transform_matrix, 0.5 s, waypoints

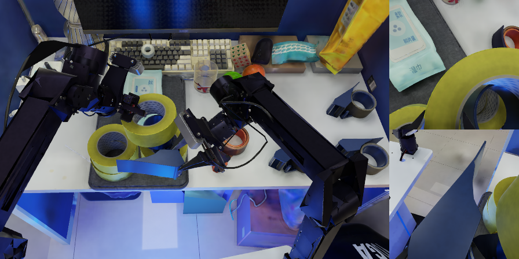R 283 -66 219, -26 84 -48, 96 30 0, 41. L 421 21 249, 34 -49 -80, -64 -74 19, 28. Camera -14 -3 858, 49 -15 -86, -20 -98 6
right matrix: -0.141 0.955 -0.261 0.283 0.461 0.296 0.837 -0.066 0.876 -0.002 -0.482 0.219; gripper: 0.041
left matrix: 0.688 -0.642 0.338 0.421 -0.451 -0.743 -0.495 0.021 0.569 0.188 -0.801 0.249; gripper: 0.028

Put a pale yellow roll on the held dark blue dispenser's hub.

right matrix: -0.140 0.955 -0.260 0.283 0.461 0.296 0.837 -0.066 0.876 -0.003 -0.482 0.219; gripper: 0.000
left matrix: 0.660 -0.655 0.368 0.414 -0.469 -0.742 -0.480 0.005 0.587 0.144 -0.796 0.242; gripper: 0.000
